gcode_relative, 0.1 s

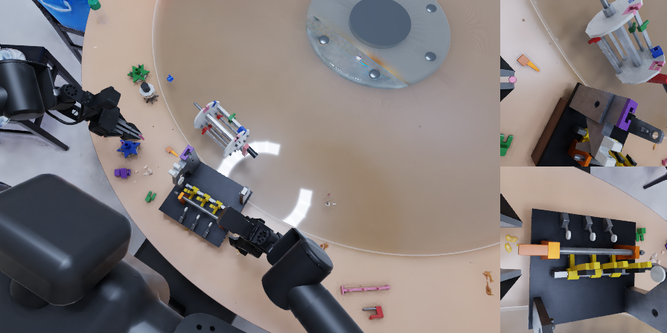R 221 -150 153, 0 50 -87, 100 1 0, 43. L 296 262 168, 17 -59 -79, -90 -43 12, 6. Camera 162 -221 1010, 26 16 -95, 52 -85 0

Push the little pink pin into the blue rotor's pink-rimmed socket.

T1 G91 G1 X0.0 Y0.0 Z0.0 A0.0 B0.0 C0.0 S44.1
T2 G91 G1 X-2.4 Y11.1 Z-6.4 A0.7 B-0.1 C0.4 S0.0
